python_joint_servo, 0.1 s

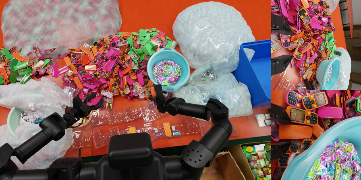R joints -65 -55 104 -104 -104 5 -43, 500 -211 36, 56 6 -83, 9 -100 -1, 51. L joints -32 86 -60 -124 68 6 2, 458 190 211, 66 -56 -50, -64 -76 0, 57. Camera 28 -31 1261, 40 -2 -92, -10 -99 -2
right.servo_j([-1.142, -0.958, 1.816, -1.813, -1.819, 0.082, -0.759])
right.gripper.move(0.051)
left.servo_j([-0.562, 1.495, -1.048, -2.168, 1.186, 0.099, 0.042])
left.gripper.move(0.057)

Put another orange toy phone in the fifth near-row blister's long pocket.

right.servo_j([-1.139, -0.952, 1.817, -1.811, -1.819, 0.079, -0.762])
right.gripper.move(0.009)
left.gripper.move(0.058)
